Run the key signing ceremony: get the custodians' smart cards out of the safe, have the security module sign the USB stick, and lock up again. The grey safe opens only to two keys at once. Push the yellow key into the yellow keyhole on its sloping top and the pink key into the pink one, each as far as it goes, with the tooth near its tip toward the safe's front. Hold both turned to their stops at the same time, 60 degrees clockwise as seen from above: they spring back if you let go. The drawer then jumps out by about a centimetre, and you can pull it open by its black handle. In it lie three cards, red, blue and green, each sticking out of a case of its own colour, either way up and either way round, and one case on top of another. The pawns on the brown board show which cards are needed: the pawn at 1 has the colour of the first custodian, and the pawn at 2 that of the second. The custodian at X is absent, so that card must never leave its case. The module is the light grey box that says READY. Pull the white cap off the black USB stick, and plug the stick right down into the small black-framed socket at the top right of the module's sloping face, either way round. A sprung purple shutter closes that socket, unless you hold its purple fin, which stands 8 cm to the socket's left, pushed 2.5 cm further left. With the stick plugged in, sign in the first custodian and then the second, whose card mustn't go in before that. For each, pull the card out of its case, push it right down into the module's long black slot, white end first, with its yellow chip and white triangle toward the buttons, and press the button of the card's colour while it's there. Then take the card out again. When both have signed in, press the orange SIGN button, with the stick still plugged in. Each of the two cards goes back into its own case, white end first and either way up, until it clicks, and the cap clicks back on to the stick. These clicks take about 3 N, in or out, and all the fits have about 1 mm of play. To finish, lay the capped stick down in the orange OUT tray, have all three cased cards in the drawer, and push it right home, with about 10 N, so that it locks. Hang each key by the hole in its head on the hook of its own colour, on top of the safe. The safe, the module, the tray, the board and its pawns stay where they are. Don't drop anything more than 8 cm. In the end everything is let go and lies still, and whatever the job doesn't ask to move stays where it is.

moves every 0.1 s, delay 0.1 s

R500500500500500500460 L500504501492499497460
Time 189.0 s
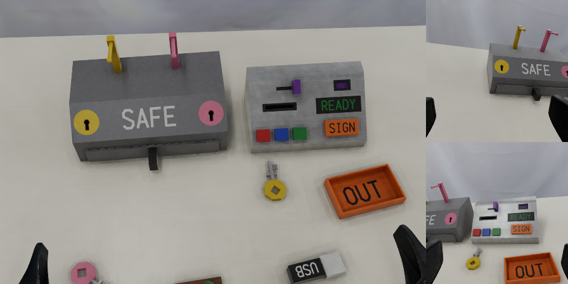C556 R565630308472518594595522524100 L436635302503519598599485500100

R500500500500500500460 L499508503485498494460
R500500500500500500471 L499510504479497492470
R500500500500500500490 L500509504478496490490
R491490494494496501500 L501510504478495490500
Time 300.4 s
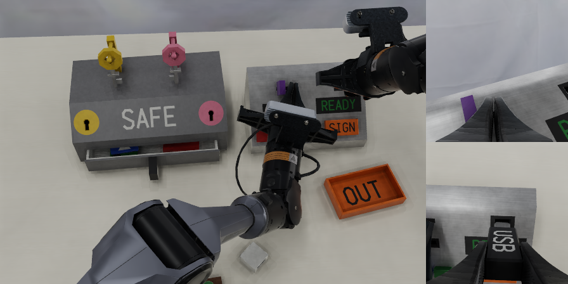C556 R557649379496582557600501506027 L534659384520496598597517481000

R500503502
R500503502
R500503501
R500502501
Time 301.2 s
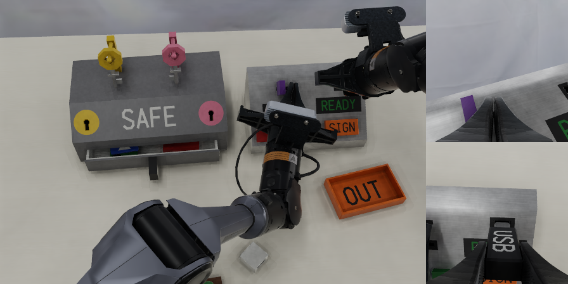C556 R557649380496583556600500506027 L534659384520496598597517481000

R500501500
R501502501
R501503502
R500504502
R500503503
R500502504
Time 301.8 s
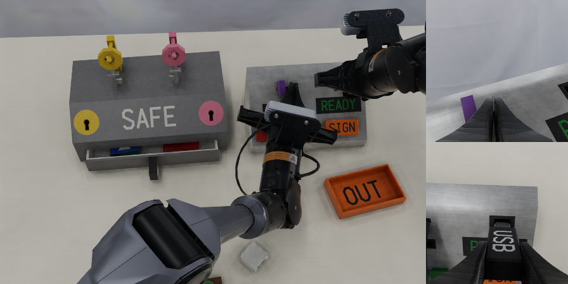C556 R557651379496583555600500506027 L534659384520496598597517481000

R500505506
R500508508
R500508507
R500508507
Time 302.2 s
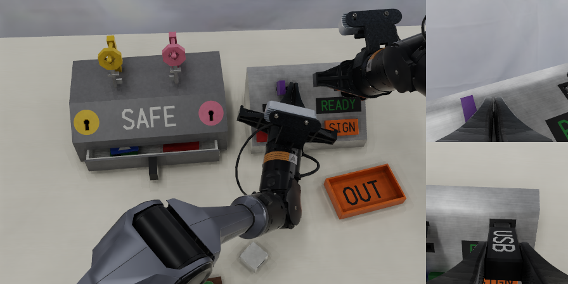C556 R557652381496583555600500507027 L534659384520496598597517481000

R500507506
R501508507
R501508507
R500506505
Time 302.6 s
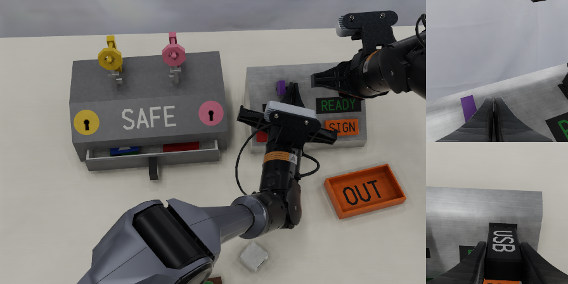C556 R557654383496583555600500507027 L534659384520496598597517481000

R501504503
R501502502
R501501502
R501501502
R501501502
hold
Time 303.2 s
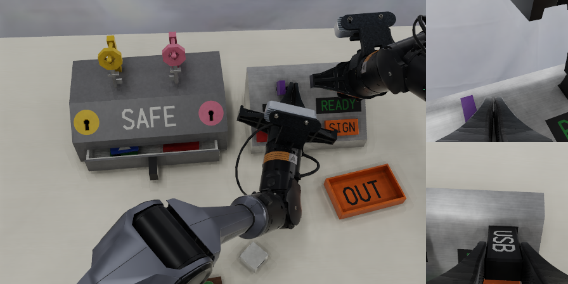C556 R557655383496583555600500507027 L534659384520496598597517481000

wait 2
R500501501500501501521
R500500501500501501521
R500500501500501500517
hold
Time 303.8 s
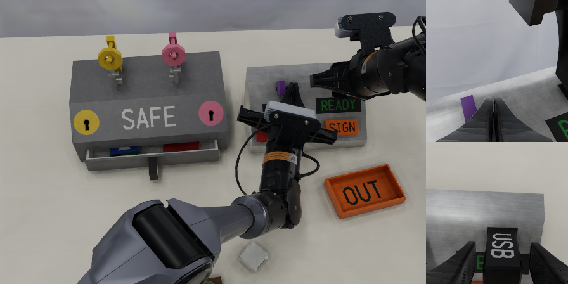C556 R557656384496583556600500507045 L534659384520496598597517481000

hold
hold
hold
R499488489 L503494498
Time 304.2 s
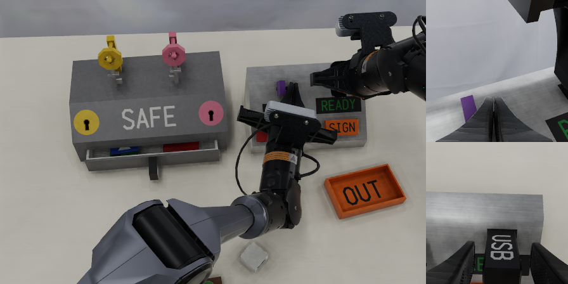C556 R557655384496583556600501506046 L534659384520496598597517481000

R499477480 L505488496
R499479482 L505479493
R499487487 L505469490
R500497492 L501470490496504498500
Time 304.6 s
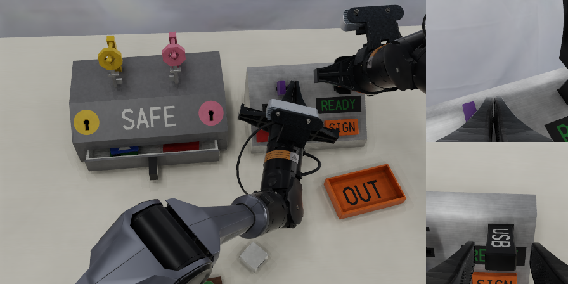C556 R557650382497582557600500506046 L534656384519496598597518482000

R500501493 L497475491493507497500
R500501493 L502498483486515498500
R500501493 L509518476480521499500
R500501494 L510529470476523499500
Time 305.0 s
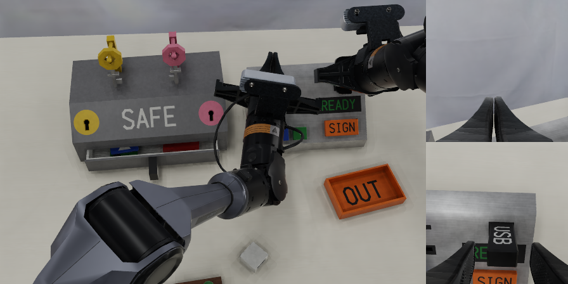C556 R557650381497583556600500506046 L523643386517497599598511484000

R500500497 L507532466474522499500
L504532464474520499500
L502531464473518498500
L499531464472516498500
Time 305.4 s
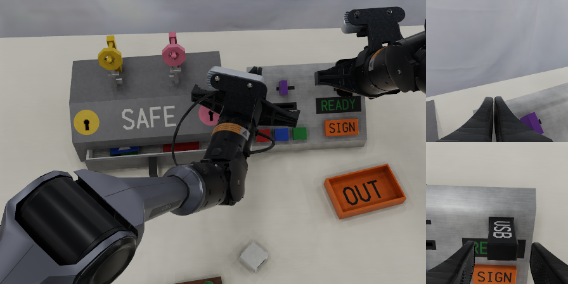C556 R557650380497583556600500506046 L517646381531516594595500468000

L497532463471514498500
L495533462471512499500
L493534461470510500500
L490534461470508502500
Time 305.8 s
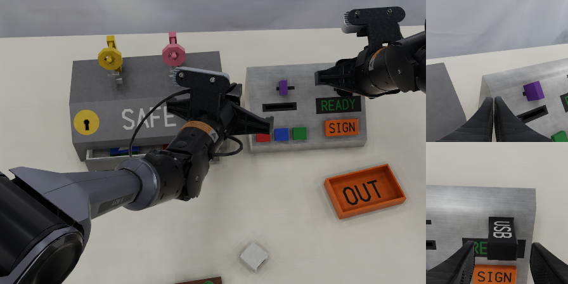C556 R557650380497583556600500506046 L509650375540535585592484464000

L487534461470506504500
L485534460470503506500
L483535458470501507500
L480535458471498510500
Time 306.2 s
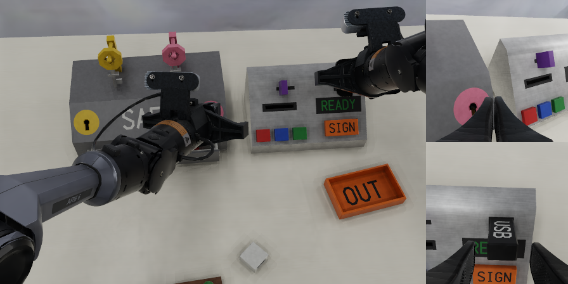C556 R557650380497583556600500506046 L500654368541554573591472470000

L476535460473495512500
L473533461476493516500
L472532463479491518500
L480526471485494516500
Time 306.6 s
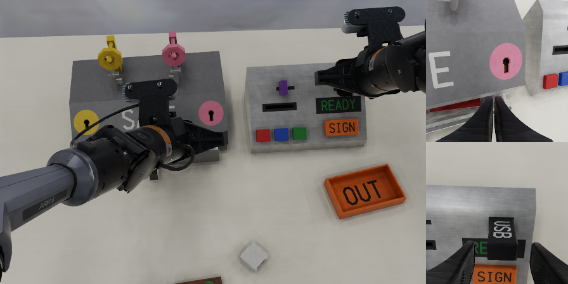C556 R557650380497583556600500506046 L490659360531572562595471485000

R500493495 L481524473487495516500
R500487491 L485522473488495516500
R500484489 L485522472489495516500
R500488492 L489519475491497514500
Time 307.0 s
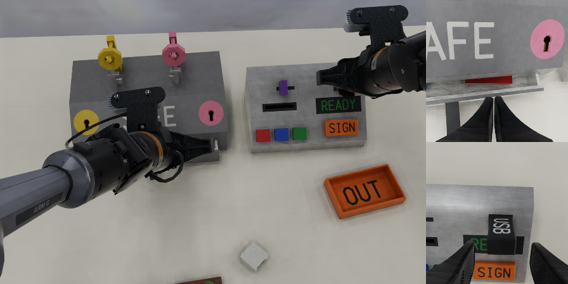C556 R558647378497583556600500506046 L483663355518581556598480497000

R500494495 L490515478493497513500
R500499497 L491513480494497513500
L491512481495497512500
L491511482495498512500
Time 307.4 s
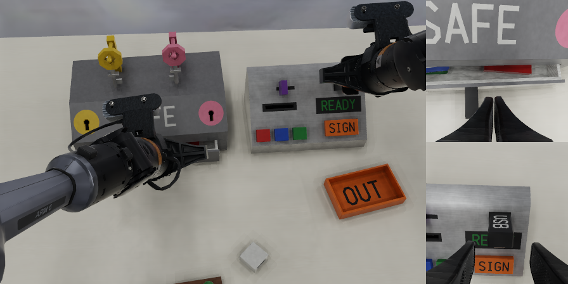C556 R558645377497583556600499506046 L479665353509584554599486504000

L492510482495498512500
L492510483495498512500
L492510483495498512500
L495509485496499511500
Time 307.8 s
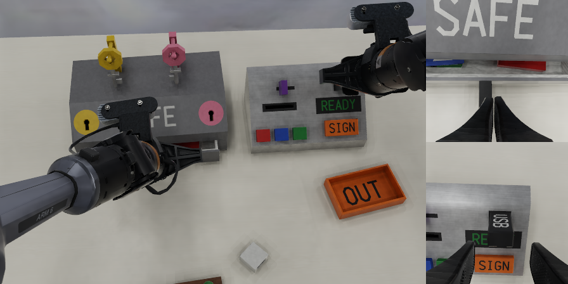C556 R558645376497583556600500505046 L476665351503585552599491509000

L497508486496501510500
L500508486497502508500
L501508487497502508500
L501507487497502508500
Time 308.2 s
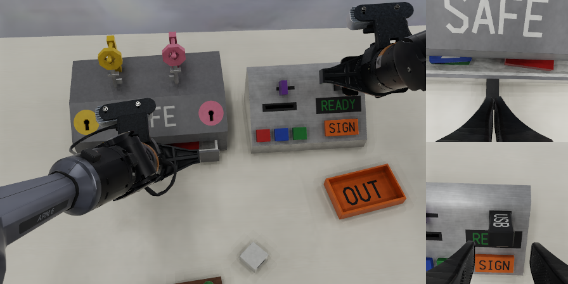C556 R558645376497583556600500506046 L475666351500585552599493511000

L501507487497502508500
L500507489497501507500
L497506493497500505500
L497505496498500503500
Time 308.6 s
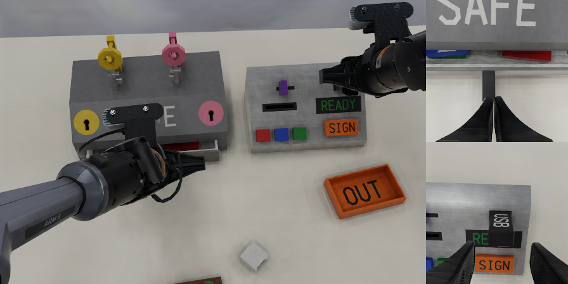C556 R558645376497583556600500506046 L476666348498586551600497508000

L498504498
L500503499
L500503499
hold
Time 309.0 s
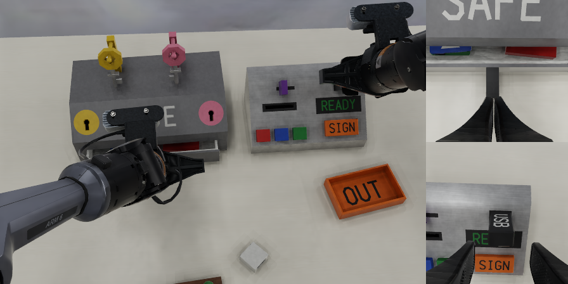C556 R558645376497583556600500506046 L475667348496586550600499509000

hold
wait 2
L500508506500500500540
L500514510500500500540
L499516513500500499539
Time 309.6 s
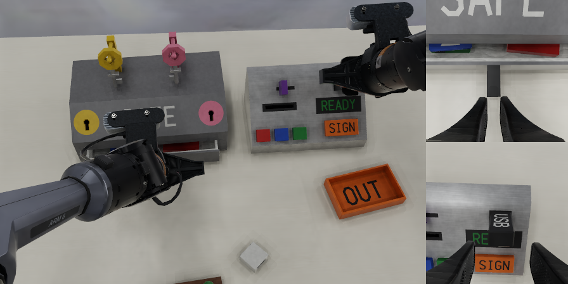C556 R558645376497583556600500506046 L475669348495587549600501508020

L501512515502500498519
L502507515502499497506
L503505514503499497500
L503503512502499498500
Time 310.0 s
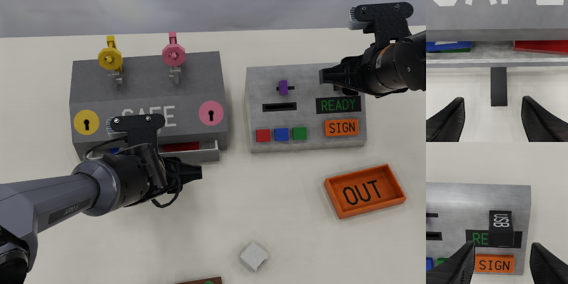C556 R558645376497583556600500506046 L474675350494588547600502508049

L503502512502499498500
L503502512502500498500
L502503511502500497500
L502502511503500497500
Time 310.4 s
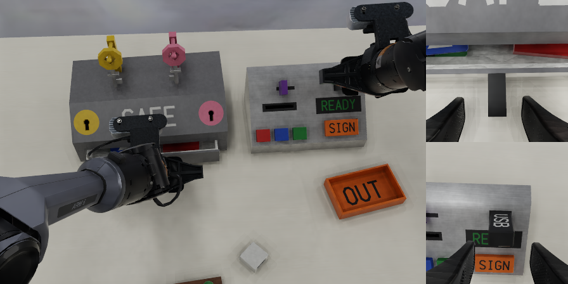C556 R558645376497583556600500506046 L474677351494588547600503508049

L503499509503499497500
L503497507502499498500
L502497506
L502496506
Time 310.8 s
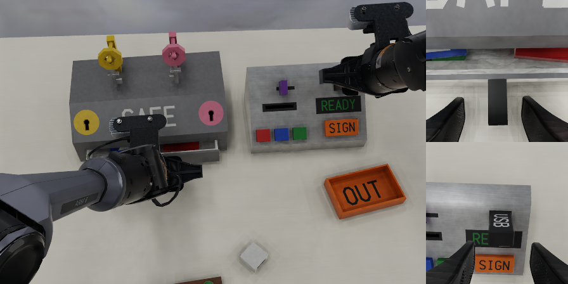C556 R558645376497583556600500506046 L474678352495587548600502508049

L502496506
L502497504
L501498503
hold
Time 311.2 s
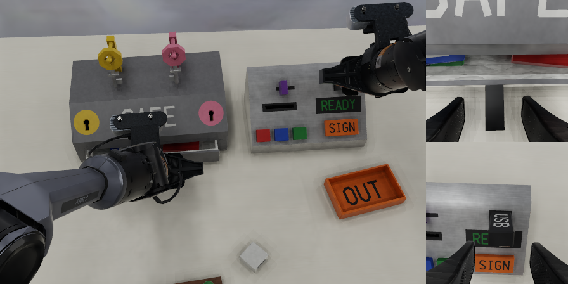C556 R558645376497583556600500506046 L474678353495587549600501508049

hold
hold
L500500500500500499460
L500500500500500499460
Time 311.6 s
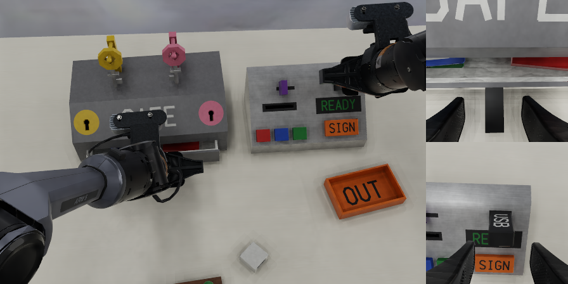C556 R558645376497583556600500506046 L475677354495587549600500508042

L500500499500500500465
L500500499500500500485
L500500499500500500487
L499501499500500500487
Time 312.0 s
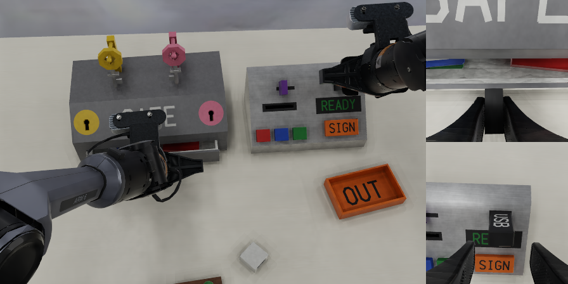C556 R558645376497583556600500506046 L475677354496587550600500508014

L499501499500500500487
L501501488
L502502477
L501502469
L501502466
L500501477
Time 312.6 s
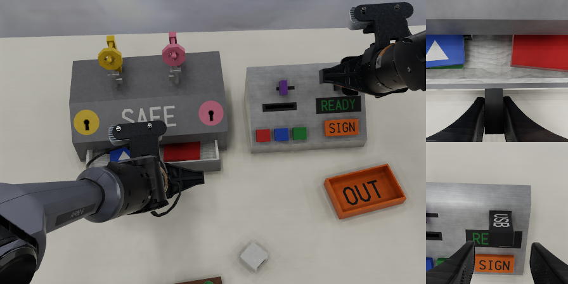C556 R558645376497583556600500506046 L475677348496587550600500508014

L500501479
L500501480499500501490
L500501479
L500501484
